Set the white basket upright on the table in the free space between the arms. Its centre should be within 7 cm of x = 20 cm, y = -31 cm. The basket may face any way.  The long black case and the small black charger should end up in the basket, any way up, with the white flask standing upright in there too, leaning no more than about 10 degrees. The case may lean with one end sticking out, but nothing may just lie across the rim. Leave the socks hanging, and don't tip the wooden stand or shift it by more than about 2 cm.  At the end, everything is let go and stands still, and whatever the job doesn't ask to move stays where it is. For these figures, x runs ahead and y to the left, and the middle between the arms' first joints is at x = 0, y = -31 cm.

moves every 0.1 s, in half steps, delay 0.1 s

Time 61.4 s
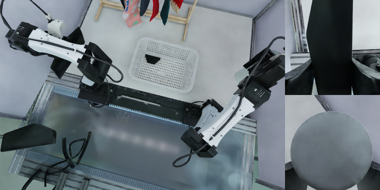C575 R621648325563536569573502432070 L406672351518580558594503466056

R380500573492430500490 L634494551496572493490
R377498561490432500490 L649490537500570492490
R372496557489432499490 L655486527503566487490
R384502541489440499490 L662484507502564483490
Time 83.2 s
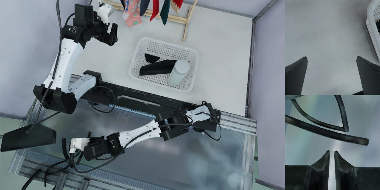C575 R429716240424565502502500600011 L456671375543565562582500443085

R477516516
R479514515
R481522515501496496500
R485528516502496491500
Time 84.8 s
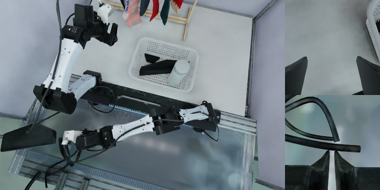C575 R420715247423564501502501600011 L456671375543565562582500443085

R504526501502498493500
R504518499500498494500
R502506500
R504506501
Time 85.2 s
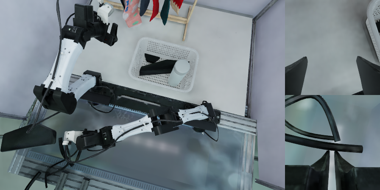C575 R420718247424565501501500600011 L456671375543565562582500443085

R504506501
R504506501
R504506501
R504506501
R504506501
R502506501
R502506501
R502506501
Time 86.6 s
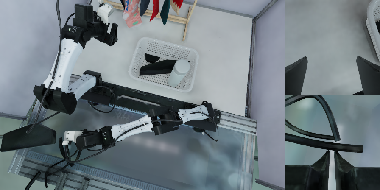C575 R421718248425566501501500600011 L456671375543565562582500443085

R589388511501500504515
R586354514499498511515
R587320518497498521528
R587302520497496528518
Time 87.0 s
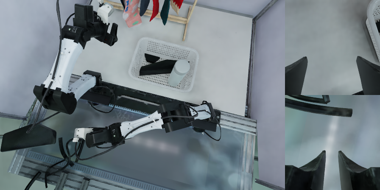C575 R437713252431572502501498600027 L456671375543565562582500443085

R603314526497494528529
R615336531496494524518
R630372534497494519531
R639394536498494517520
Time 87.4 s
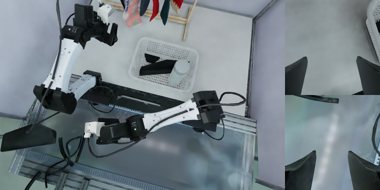C575 R454690256425567500499499600061 L456671375543565562582500443085

R624422533500494516524
R604438528499496515511
R557456515499496515508
R527472508499498511500
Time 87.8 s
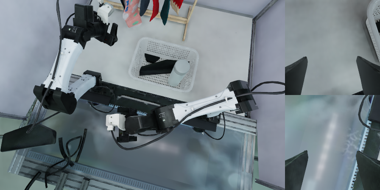C575 R474679261423564498497500600086 L456671375543565562582500443085

R507482502500498508500
R504486501500498508500
R502484500500498508500
R502484500500498510500
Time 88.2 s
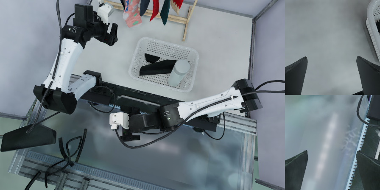C575 R476679262423564498497500600087 L456671375543565562582500443085

R500480498499498511500
R495476497499500511500
R491474496497500511500
R491482496498500509500
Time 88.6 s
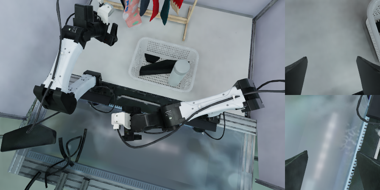C575 R477679262422563497496499600087 L456671375543565562582500443085

R493490498
R496496499
hold
hold
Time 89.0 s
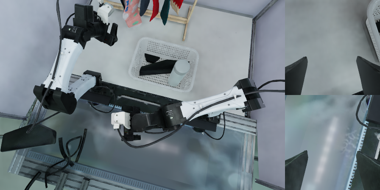C575 R476677262420560497496500600087 L456671375543565562582500443085

hold
hold
hold
hold
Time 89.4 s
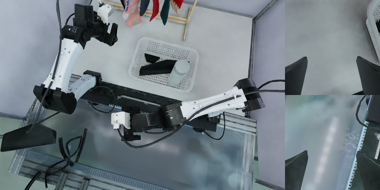C575 R476677262420560497496500600087 L456671375543565562582500443085

hold
hold
hold
hold
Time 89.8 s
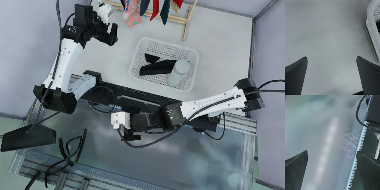C575 R476677262420560497496500600087 L456671375543565562582500443085

hold
hold
hold
hold
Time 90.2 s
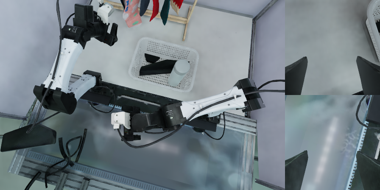C575 R476677262420560497496500600087 L456671375543565562582500443085

done
